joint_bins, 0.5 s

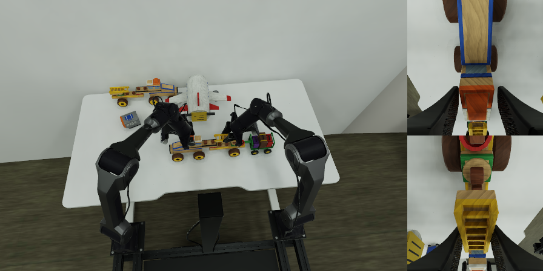R joints 14 109 -75 36 60 85, 346 -105 126, -1 52 -86, -100 -2 1, 31. L joints -30 112 -90 -17 62 -114, 343 41 133, 1 -34 -94, 100 2 0, 43. Camera -145 19 1007, 50 -3 -87, -7 -100 -1

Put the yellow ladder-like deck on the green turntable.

114 126 136 128 127 117 0 128 128 128 128 128 128 111
